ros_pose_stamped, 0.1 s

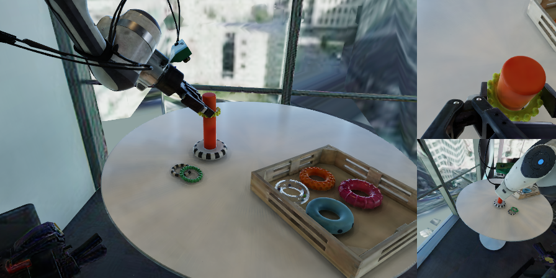R 672 148 149, 66 -38 -65, -49 -87 1, 65. Camera 203 -438 458, 55 69 -48, 78 -63 0
pose: {position: {x: 0.6723, y: 0.1483, z: 0.1494}, orientation: {x: 0.878, y: -0.228, z: 0.407, w: 0.110}}
gripper: {position: 0.0651}

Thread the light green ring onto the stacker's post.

pose: {position: {x: 0.6754, y: 0.1502, z: 0.1114}, orientation: {x: 0.878, y: -0.230, z: 0.406, w: 0.109}}
gripper: {position: 0.0262}
